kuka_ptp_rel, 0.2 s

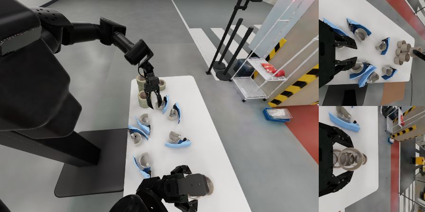R joints -17 -38 8 -105 -78 67 -45, 551 -297 139, 64 0 -76, 1 -100 0, 82. L joints -55 62 -72 -119 42 50 -31, 415 136 116, 15 -50 -85, -96 -27 -1, 34. Camera 403 -301 717, 5 60 -80, 100 -7 0

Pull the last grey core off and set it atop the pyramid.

R: GRIP(41.1)
L: PTP_REL {A1 -0.30, A2 4.84, A3 -1.81, A4 8.70, A5 -9.67, A6 -20.54, A7 -15.91}
L: GRIP(34.5)
